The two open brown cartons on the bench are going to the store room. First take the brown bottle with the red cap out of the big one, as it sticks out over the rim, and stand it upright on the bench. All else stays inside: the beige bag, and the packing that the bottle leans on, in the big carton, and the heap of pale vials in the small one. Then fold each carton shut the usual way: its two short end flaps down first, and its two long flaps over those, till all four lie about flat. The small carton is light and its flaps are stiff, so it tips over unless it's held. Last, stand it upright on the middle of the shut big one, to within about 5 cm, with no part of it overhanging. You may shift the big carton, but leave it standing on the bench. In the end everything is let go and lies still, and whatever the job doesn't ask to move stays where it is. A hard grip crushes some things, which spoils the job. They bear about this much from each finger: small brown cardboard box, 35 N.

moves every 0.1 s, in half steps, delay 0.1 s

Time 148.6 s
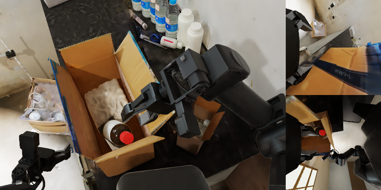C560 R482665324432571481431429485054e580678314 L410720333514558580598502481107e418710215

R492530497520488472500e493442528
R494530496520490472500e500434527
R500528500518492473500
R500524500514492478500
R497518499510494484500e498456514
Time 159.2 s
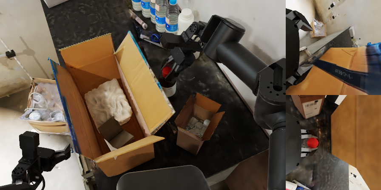C560 R508713392445581481466500594035e570653324 L410720333514558580598502481107e418710215

R497514499
R499514498
R498514496498500501490
R498514496
R498510496
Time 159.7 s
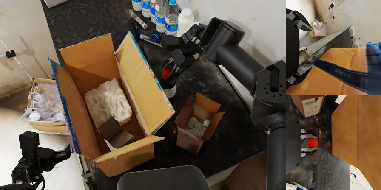C560 R508716393444581481466500594035e568655324 L410720333514558580598502481107e418710215

R498510496
R500508496
R500508496
R500510496
R500510496
R500508496
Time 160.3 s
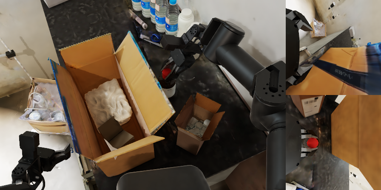C560 R508716393444580481466499594035e568655324 L410720333514558580598502481107e418709215

R500506496
R501506497
R501506497
R501506497
R501506497499500498528 L499494512501506502493
R501506497499500498528 L501488524500510504493
R502476499499500498521 L501484533501512506487
R501442502500500500505 L501484535501514506491
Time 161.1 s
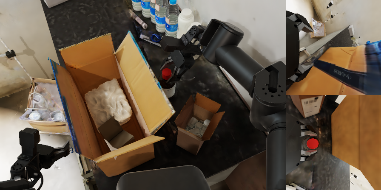C560 R508717392445581480466501594058e568654324 L410719336516558579597505477100e414709218

R500430487500496491500 L500484536501514506487
R498436468499492480500 L500482538503514505491
R494442452498486474500 L503480538502514504485
R497446448497484470500 L501480539500516504489
R503450447499484470494 L500478542501516506485
